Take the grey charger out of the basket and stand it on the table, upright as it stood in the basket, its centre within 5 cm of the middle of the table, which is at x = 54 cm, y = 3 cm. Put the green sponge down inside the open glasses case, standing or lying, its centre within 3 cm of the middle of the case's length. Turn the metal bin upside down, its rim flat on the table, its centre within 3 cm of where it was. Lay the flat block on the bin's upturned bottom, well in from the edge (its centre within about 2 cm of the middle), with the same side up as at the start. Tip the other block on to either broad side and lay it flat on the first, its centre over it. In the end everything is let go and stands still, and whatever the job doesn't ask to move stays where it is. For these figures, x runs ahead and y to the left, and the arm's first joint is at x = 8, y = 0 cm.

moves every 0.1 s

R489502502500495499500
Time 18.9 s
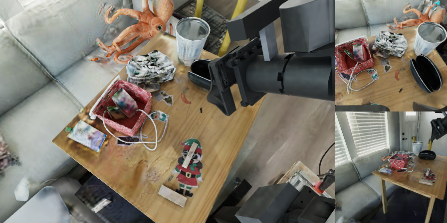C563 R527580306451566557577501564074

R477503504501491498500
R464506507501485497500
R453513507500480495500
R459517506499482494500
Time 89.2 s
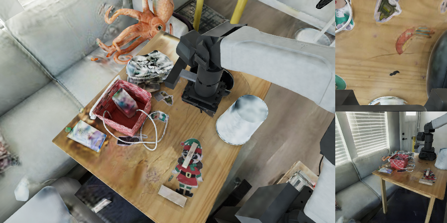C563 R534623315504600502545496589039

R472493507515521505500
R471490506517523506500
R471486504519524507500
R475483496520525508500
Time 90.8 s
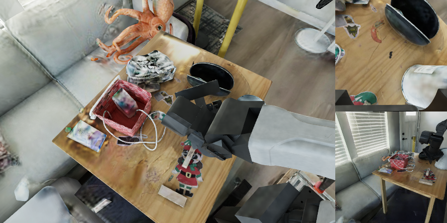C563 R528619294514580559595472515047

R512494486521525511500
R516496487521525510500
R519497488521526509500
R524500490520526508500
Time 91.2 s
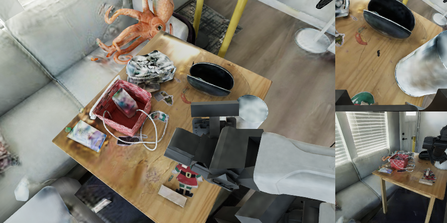C563 R531620289521570568597478493047

R526502492519525508500
R527505497519525507500
R526506501519524507500
R519504503514518505500
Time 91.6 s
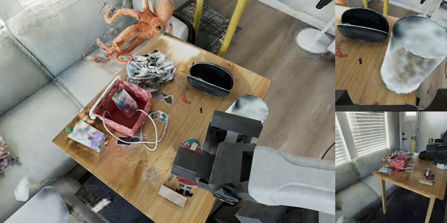C563 R538622288534558574593490465047

R516507505512515503500
R513507506511513503500
R513508506510513502500
R512506505508511501500
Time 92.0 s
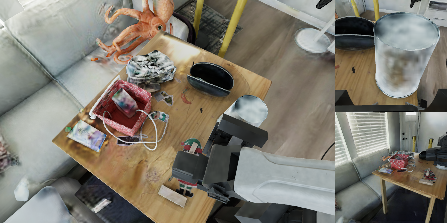C563 R540625290540552575589498454047

R511505505506508500500
R511504505504505500500
R512504506502504499500
R510506507
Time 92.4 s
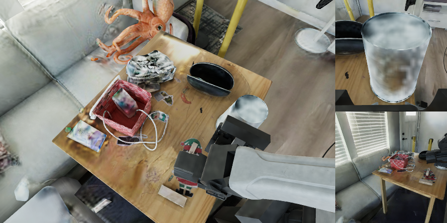C563 R543626291544550575587499450047

R505504506
R501503505
R500502503
R501502502
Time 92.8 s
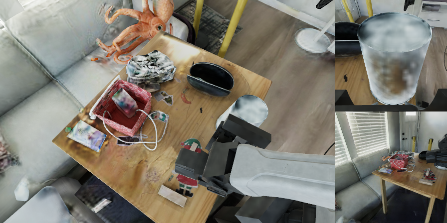C563 R543627293544549575586501449047

R502502501
R503502501
R502502501
R502501501
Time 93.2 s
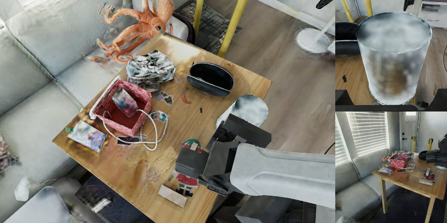C563 R544627293544549575586500449047

hold
hold
hold
hold
R502500501500498500504
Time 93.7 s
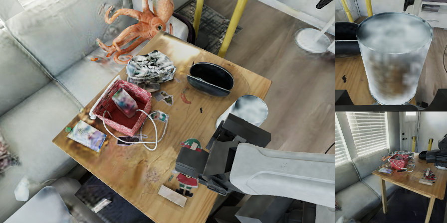C563 R544627293545549575586500449047

R505500502500497500500
R507499504500496501509
R505495507501495503506
R503491515502499505500
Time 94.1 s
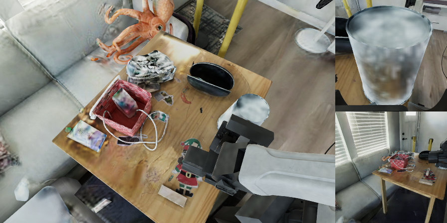C563 R548629294544549575587496451056

R502491521503503504500
R504492525503505504500
R505492527503505503500
R506492528502503503500
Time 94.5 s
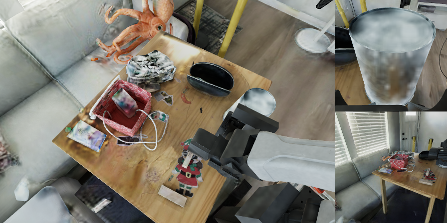C563 R552629299548549573584497446056

R506492528502502503500
R507492528503499503500
R508492527503497503500
R509492526503495503500
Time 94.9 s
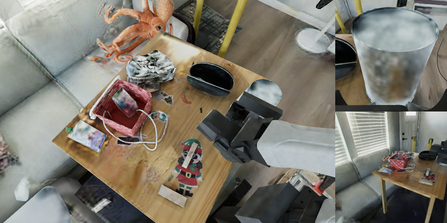C563 R557629307551549571582497443056

R509491527502493504500
R507491527502490504500
R506490528502487505500
R504490528502483505500
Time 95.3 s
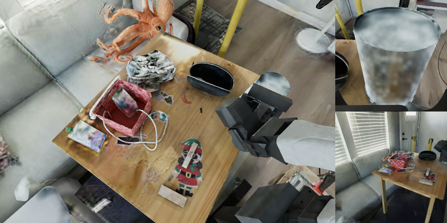C563 R566629314549549572584495446056

R503489529503480505500
R501489529503476505500
R500488529504472504500
R497486529505469504500
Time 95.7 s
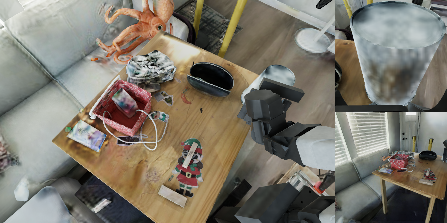C563 R573631320537551578591496460056

R495485528505467503500
R492483527505466503500
R490482526506466503500
R489482526506466503500
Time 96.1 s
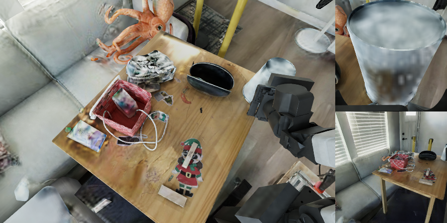C563 R577630326517553583598497482056

R489484524506465503500
R488485524506465502500
R487487525505465502500
R486487528505465502500
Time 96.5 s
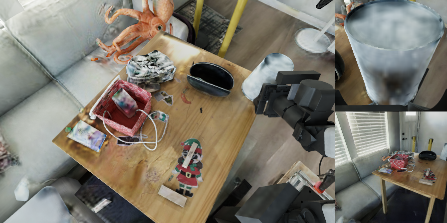C563 R580631330495553585600498506056

R485483531506465502500
R485482531506466502500
R484484529505466502500
R484488526503467502500
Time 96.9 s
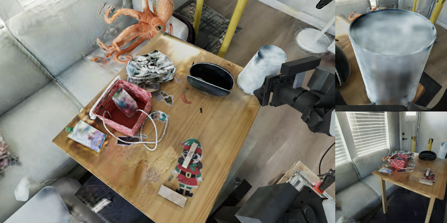C563 R580628340473550583595498532056

R484492522501467502500
R483494519500468502500
R482494516499470502500
R482495510499476503500
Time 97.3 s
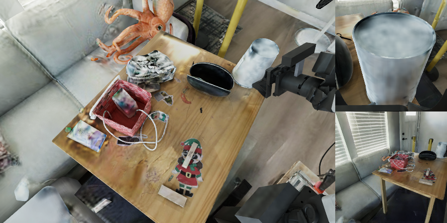C563 R579628348454549574584497555056

R482496506498479503500
R484497504498482503500
R486497505498484503500
R487496505498486503500
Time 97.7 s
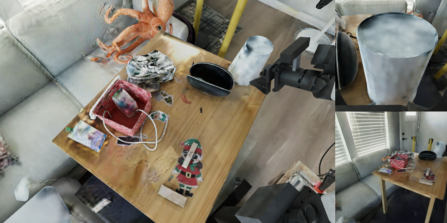C563 R576628351444549567575496566056

R488496504498487503500
R488496504497487504500
R488496504497488504500
R489496502498491504500
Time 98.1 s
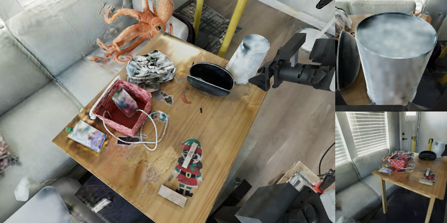C563 R575628353438549561569496572056

R490496498498493503500
R491496497498495504500
R491496497497495504500
R492496498498496504500
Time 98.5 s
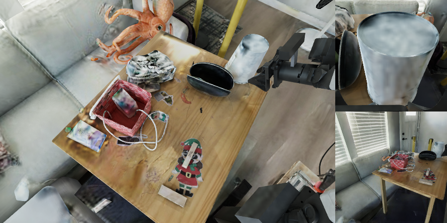C563 R575628353437549560567496574056

R492496499498496504500
R493496499498497503500
R495497500499498502500
R497497500
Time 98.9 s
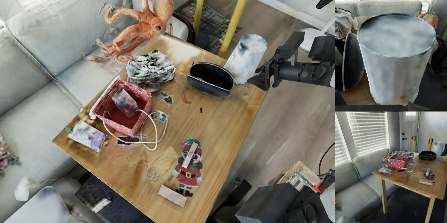C563 R573627352434549557565500576056

R498498500
hold
hold
hold
R501499501
R501499501
R501499501
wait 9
R499499504500498500500
R498499506500495500500
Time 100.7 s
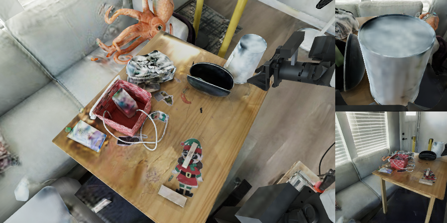C563 R573627352434548557565500576056

R496499510500492500500
R493503508499490500500
R488507506497489501500
R483509505496490501500
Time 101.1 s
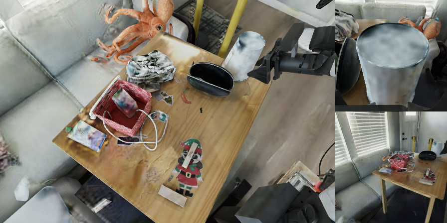C563 R573625359430547554560497580056

R477509507496490501500
R474509508496490501500
R472509508496490501500
R472508509496491502500
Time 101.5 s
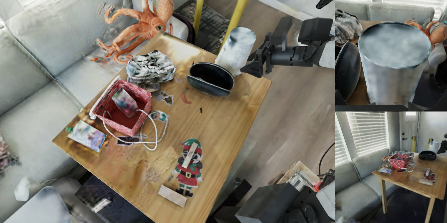C563 R566624364427548548553496585056

R472509508496493502500
R471509508495494502500
R471509508495495501500
R471509509495496501500
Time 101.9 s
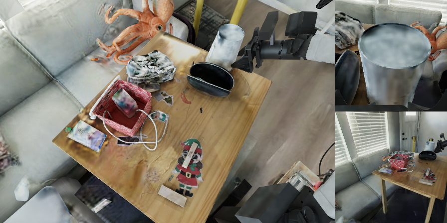C563 R558624369423547544547495588056

R473509510494496501500
R475510511494495501500
R476511511493494501500
R476512509493492500500
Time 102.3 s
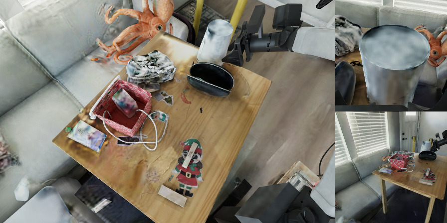C563 R551624374421547540543495590056

R475512507493489500500
R474512506494486500500
R474512502494485500500
R474514497493485501500
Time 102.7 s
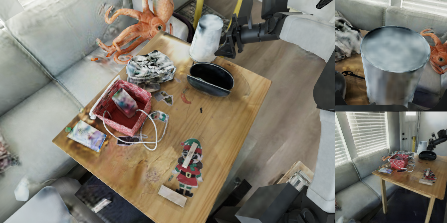C563 R544623382418547531532494594056

R474515491492489501500
R474515489492493501500
R475515487492495501500
R476514489493497501500
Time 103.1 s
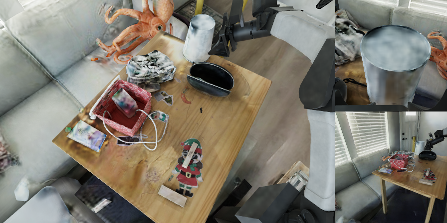C563 R537624382416548525526495596056

R481514491494498501500
R485514492494499501500
R487514494494500501500
R488514495495500500500
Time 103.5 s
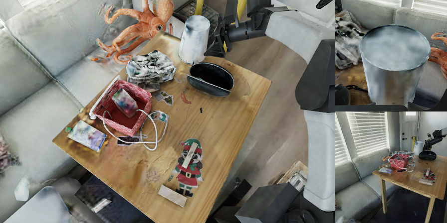C563 R534624381415548523524496597056

R489514496495500500500
R488514496496500500500
R487514497496500500500
R489514497496501500500
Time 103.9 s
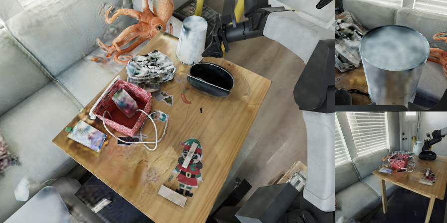C563 R531624380415548522524498597056

R491514498497501500500
R494515498497501500500
R496515498497501499500
R497516497496501499500
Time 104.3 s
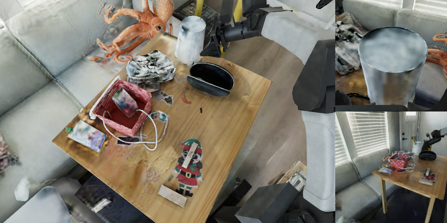C563 R530623380415547522524497597056

R497516497496501499500
R498516497496501499500
R498515497497500499500
R499512497
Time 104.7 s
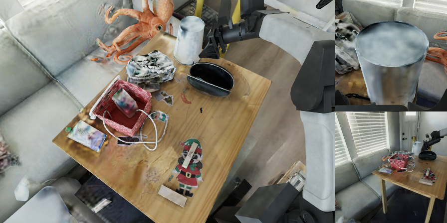C563 R529626380415548522524499597056

R500507497
R501502498
R501498500
R501496501
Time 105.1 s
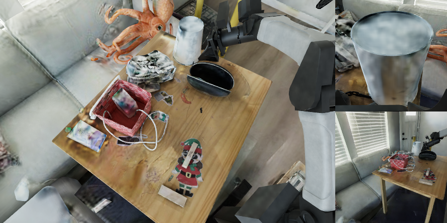C563 R529628379415549521524501597056

R501495501
R501496501
R501496501
R501496501
R501496501
R501496501
R501496501
R501496501
R501496501
R500496501
R500496501
R500496501
R500496501
R510489500
R520482500
R531470493500501500500
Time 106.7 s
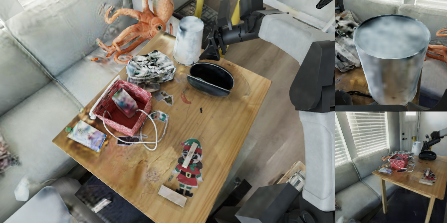C563 R530627379415549520524501597056

R543459486
R538452466500502500500
R527442449501502500500
R508446442
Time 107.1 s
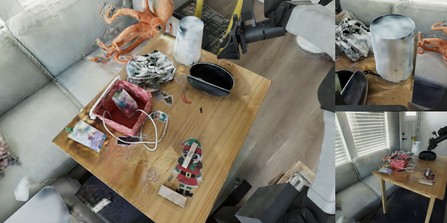C563 R545617370418552523530504595056

R496455449505499501500
R492469456505499501500
R492485471504500501500
R490489472503501501500
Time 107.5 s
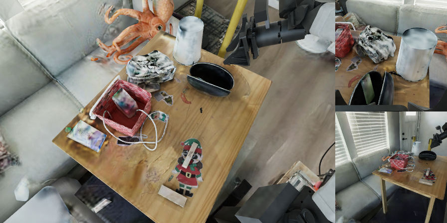C563 R544608356418552523529504596056

R490487470504502500500
R489484462504502500500
R491481474506502500500
R490481476506503500500
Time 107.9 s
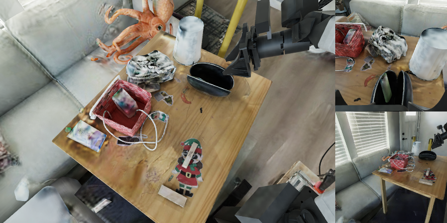C563 R541605344418552523529504596056

R490486473505503500500
R489492462503504499500
R490492471503503500500
R490491473504504500490
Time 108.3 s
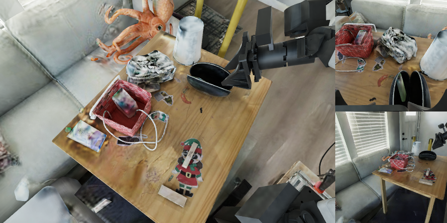C563 R539603333418552524530503595053

R490492473504504500490
R488496463503505499500
R490495472502504500500
R489495473503504500500
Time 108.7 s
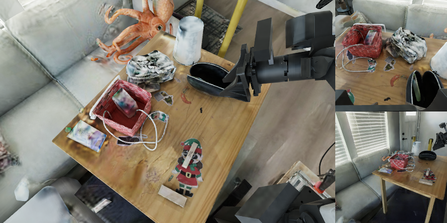C563 R535601322419553525531502595047

R490497472503505500500
R488501463502505500500
R490500470501504501500
R490499474502505501500
